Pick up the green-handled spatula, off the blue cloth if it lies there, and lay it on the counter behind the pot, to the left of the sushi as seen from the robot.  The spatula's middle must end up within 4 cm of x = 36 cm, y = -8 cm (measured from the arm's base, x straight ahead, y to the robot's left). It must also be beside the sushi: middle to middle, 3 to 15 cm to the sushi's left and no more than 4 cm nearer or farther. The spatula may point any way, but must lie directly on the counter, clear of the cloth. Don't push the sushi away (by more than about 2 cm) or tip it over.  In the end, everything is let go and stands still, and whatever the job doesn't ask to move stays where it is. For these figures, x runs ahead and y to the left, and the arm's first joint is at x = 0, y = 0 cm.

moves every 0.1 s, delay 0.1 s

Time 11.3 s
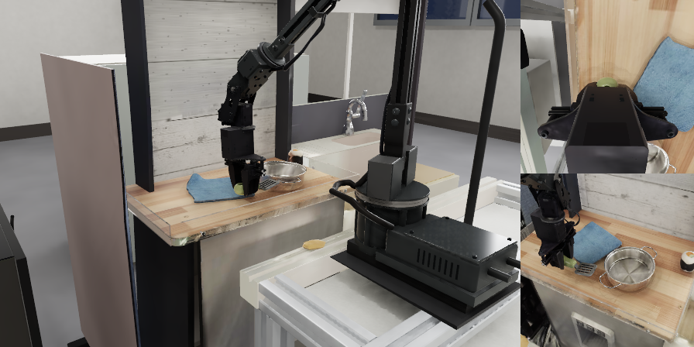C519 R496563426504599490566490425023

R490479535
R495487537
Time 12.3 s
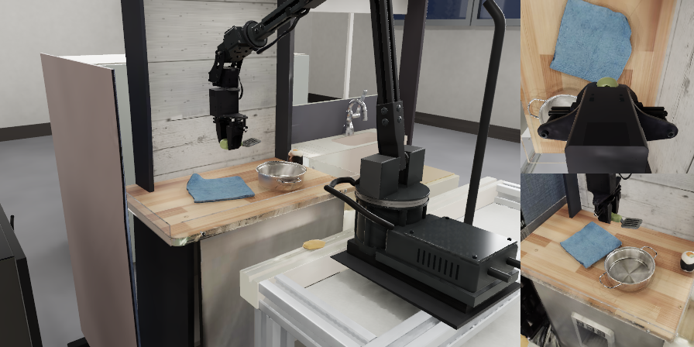C519 R489555455500600494563495423023

R510510525499504499490
R512514518499503499490
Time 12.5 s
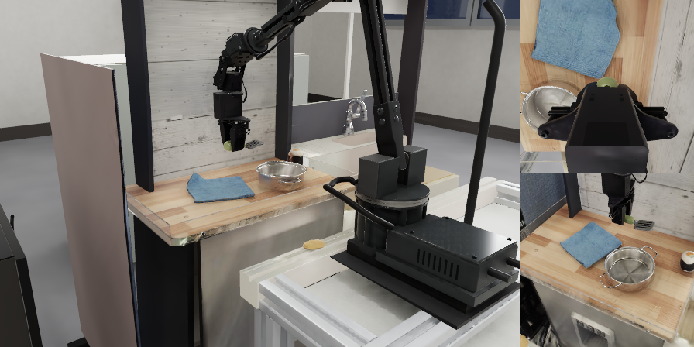C519 R490557460500600494562495421023

R513518514499503500490
R512519513499503500490
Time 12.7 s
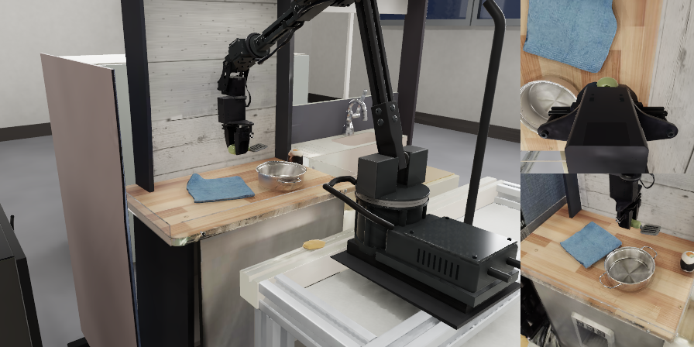C519 R493561464502600493560493421023

R510512510
R507510506500502501490
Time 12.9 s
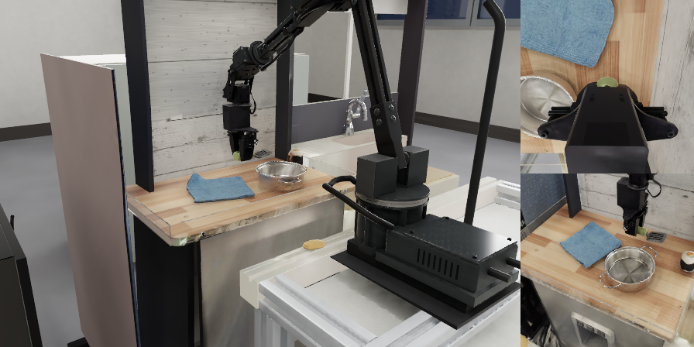C519 R494564466502600492559493420023

R505510505500503501490
R505510504
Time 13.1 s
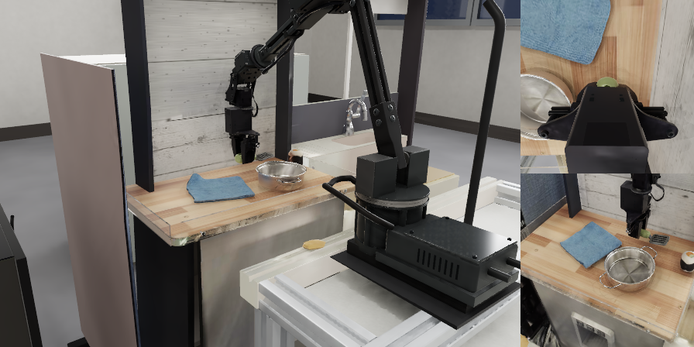C519 R495566468501600493558494419023

R505509503
R504507503500502500490
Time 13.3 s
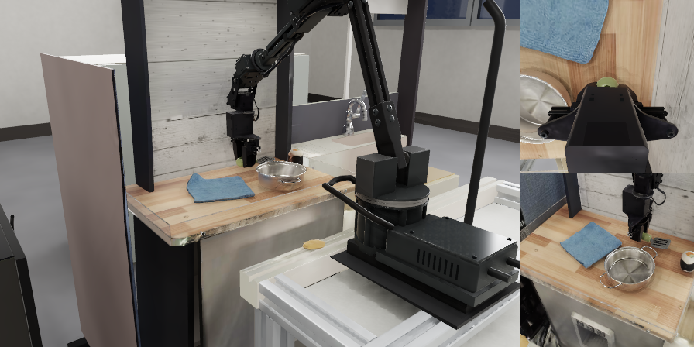C519 R496567468501600493558494419023

R503504502
R503504501
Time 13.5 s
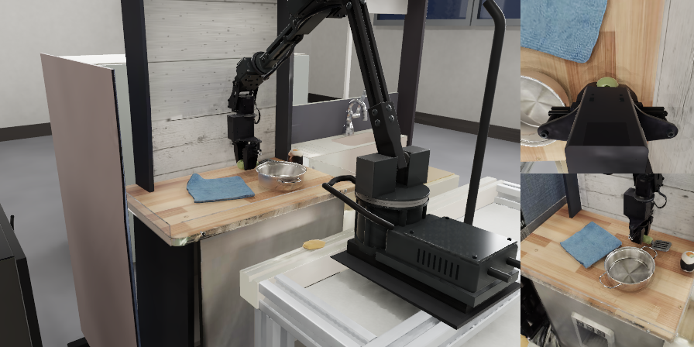C519 R496569469501600493557494418023

R503506502
R502506502
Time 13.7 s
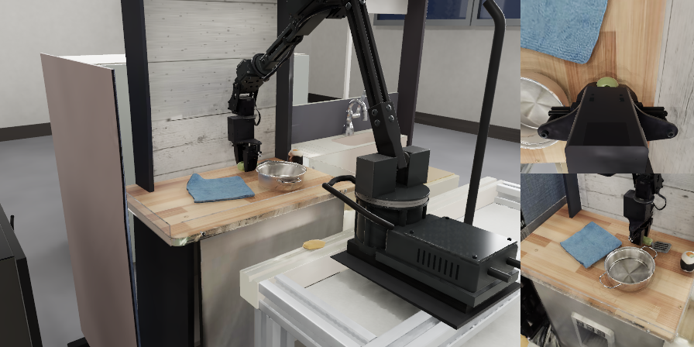C519 R496570468501600493557494418023

R503504501
R502500501
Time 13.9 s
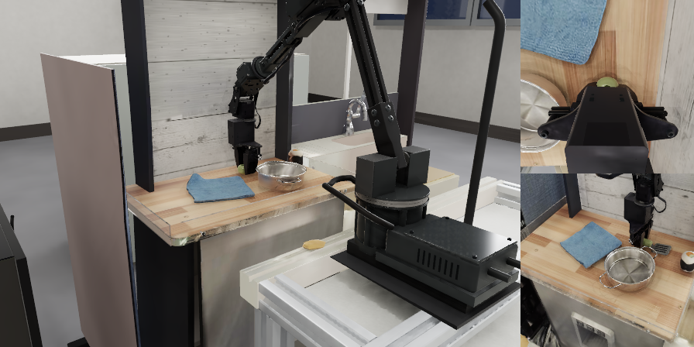C519 R496571469501600493557494418023

R502500501
R502500501
R502500501
R502500501
R502500501
R502500501
R502500501
R502500501
R502500501
R502500501
R502500501
R505500503
R507500505
R506500504
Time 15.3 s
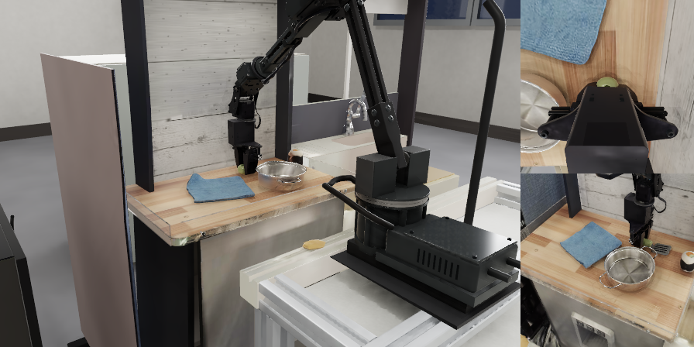C519 R496571469501600493557494418023

R507500504
R507500504
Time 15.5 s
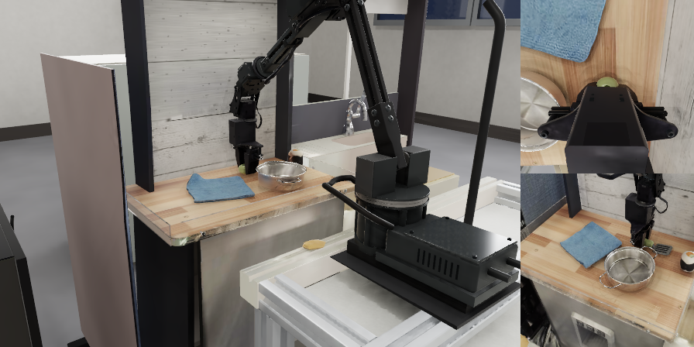C519 R497571469501600493557494418023

R505500503
R504500502
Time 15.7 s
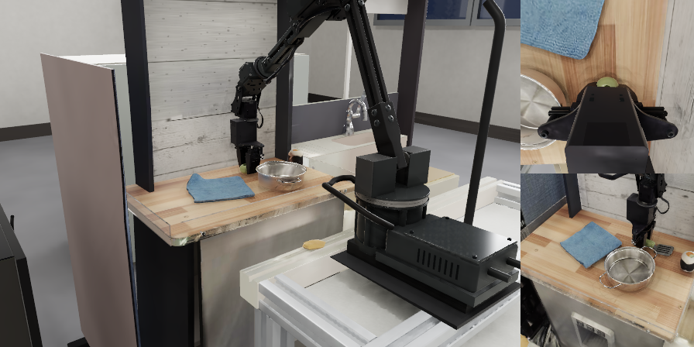C519 R497571470501600493557494418023

R504500502
R504500502
R504500502
R504500502
R504500502
R504500502
R504500502
R504500502
R503500501
R503500502
R503500502
R503500502500501500514
R504500502500501500511
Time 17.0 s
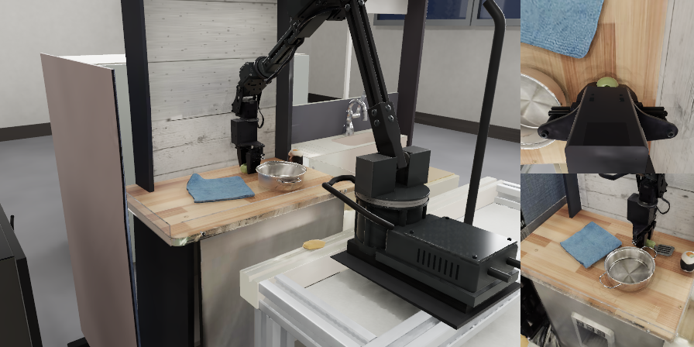C519 R498571470501600493557494418024

R503500502500501501508
R502500501
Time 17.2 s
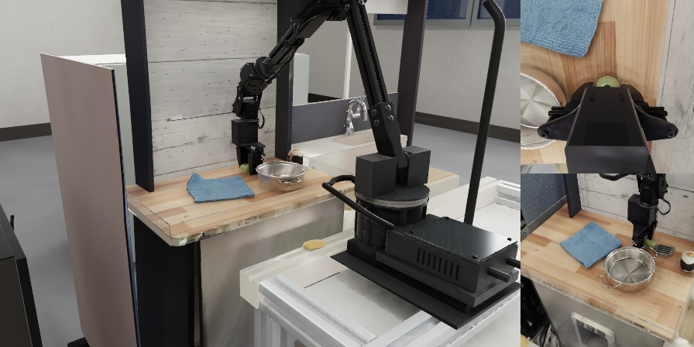C519 R498572470501600493557494418033

R502499501
R502499501
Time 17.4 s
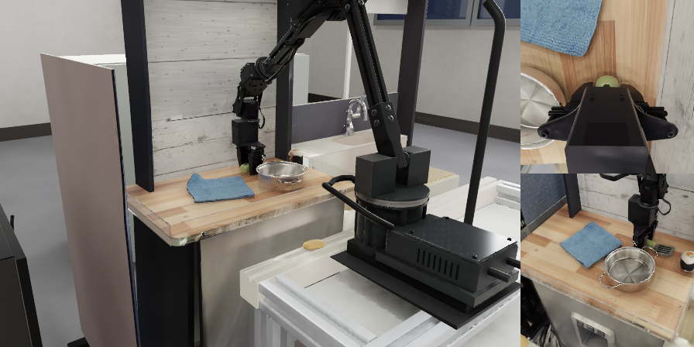C519 R498572470501600493557494418033

R502499501
R502498501
R500489501
R498481500
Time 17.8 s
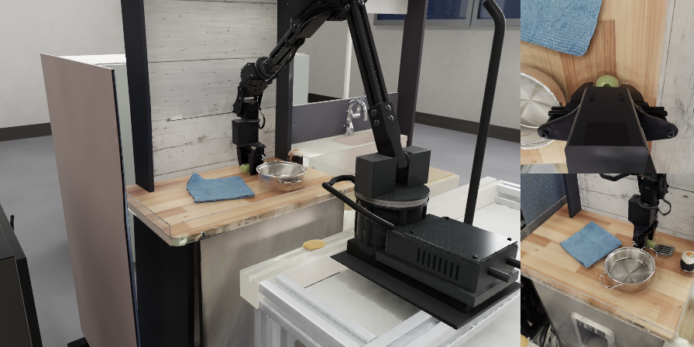C519 R498572470501600493557494418033

R495466495
R493455491
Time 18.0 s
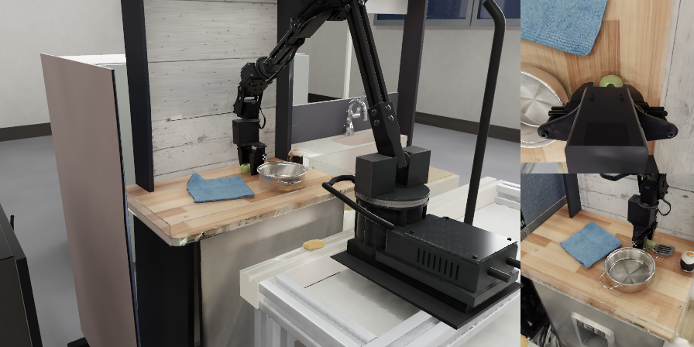C519 R499572469502600491556491418033

R497453485502500501523
R501459477502499501523
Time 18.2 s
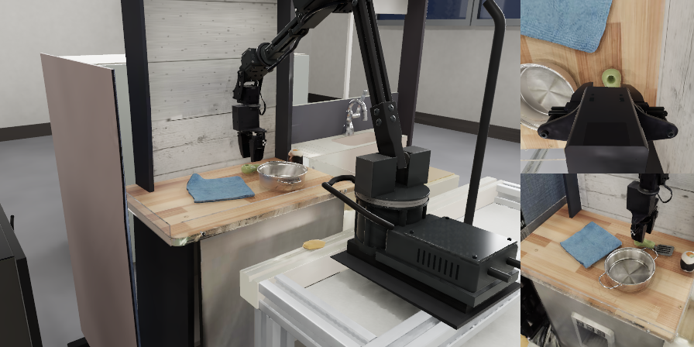C519 R499564468502599490555490417033

R501474484501499501512
R499488493
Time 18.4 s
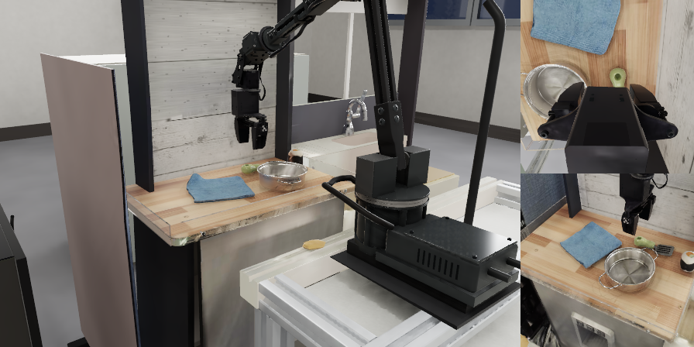C519 R499555464501600492555493417055

R500495497
R500496498
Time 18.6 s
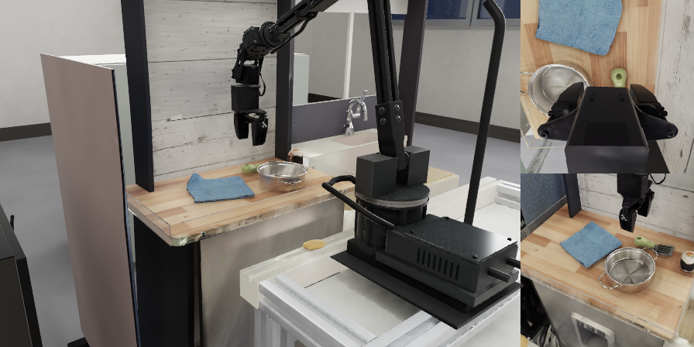C519 R498554464500600492556493417055

R500496498
R500496498
R500496498
R500496498
R500496498
R500496498
R500496498
R500496498
R499497499
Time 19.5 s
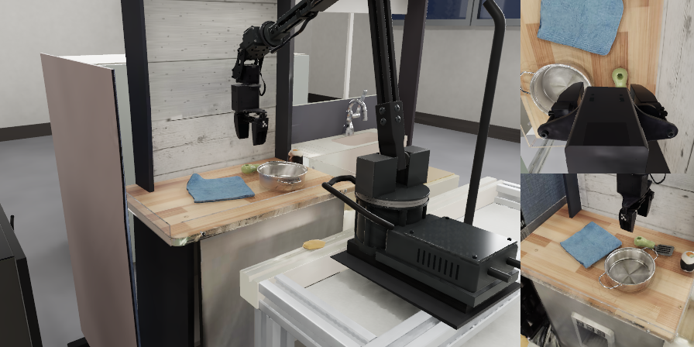C519 R499554463501600492556493417055

R499499499
hold
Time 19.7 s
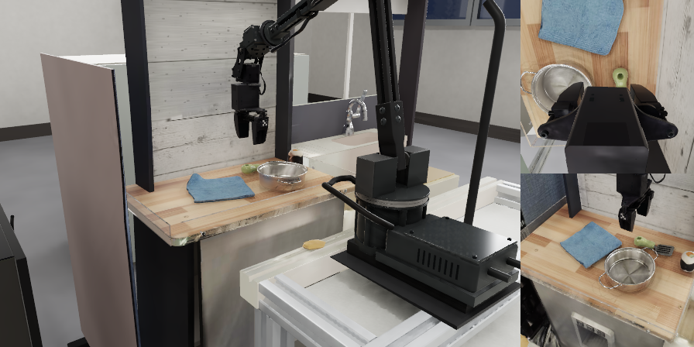C519 R499553463501600492555493417055

hold
hold
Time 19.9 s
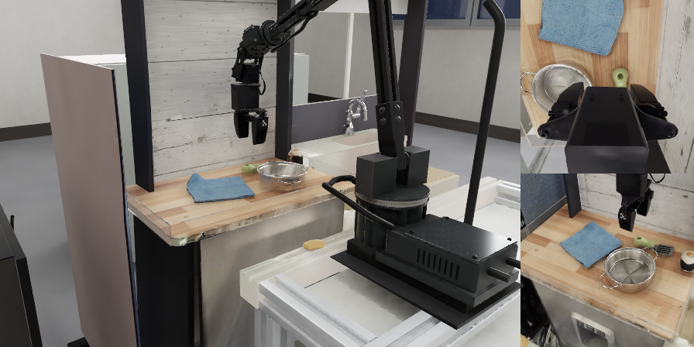C519 R499553463501600492556493417055

hold
hold
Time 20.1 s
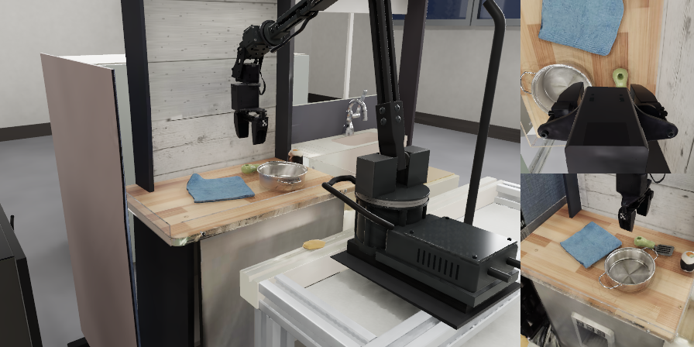C519 R499553463501600492555493417055

hold
hold
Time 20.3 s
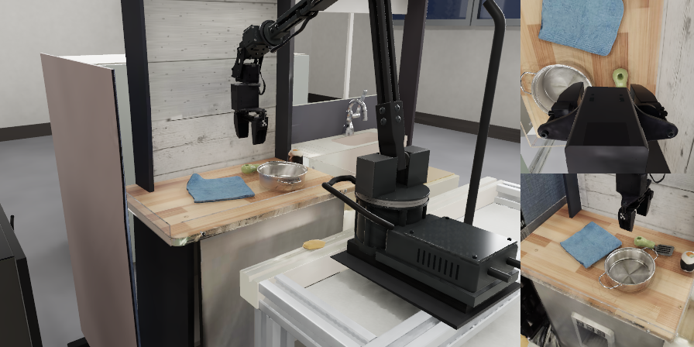C519 R498553463501600492555493417055

hold
hold
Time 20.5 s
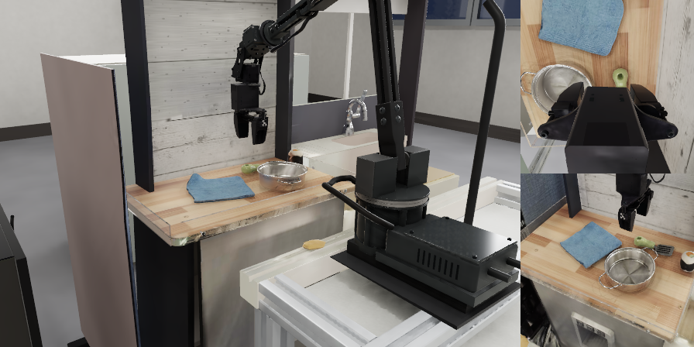C519 R498553463501600492555493417055

hold
hold
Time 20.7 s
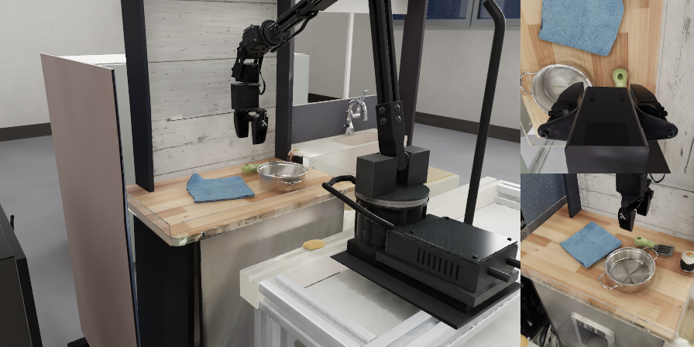C519 R498553463500600492555493417055

hold
hold
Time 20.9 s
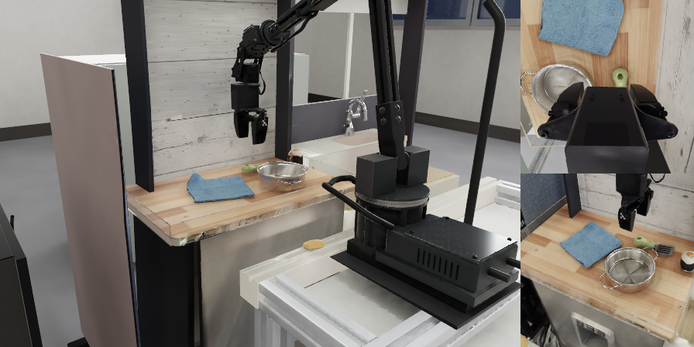C519 R498553463500600492555493417055

done
